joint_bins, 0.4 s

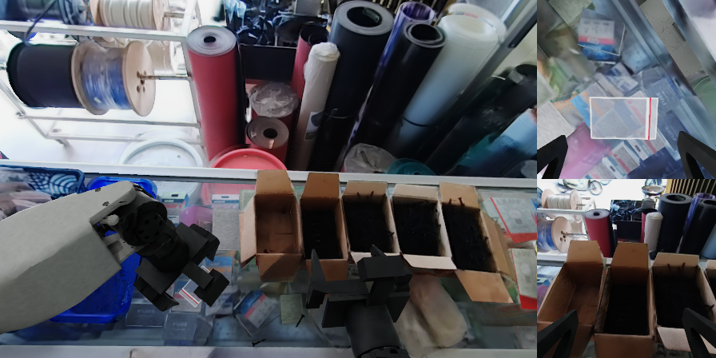R joints 30 -3 -2 126 -4 -26 1, 449 -238 154, 93 2 -36, 2 -100 0, 89. L joints 37 32 -66 -95 -27 14 80, 455 8 37, -16 -21 -97, -78 63 -1, 89. Camera 315 -92 604, 51 -7 -85, -5 -100 5

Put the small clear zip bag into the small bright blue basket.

128 128 128 128 128 128 128 253 130 128 121 131 130 129 121 253
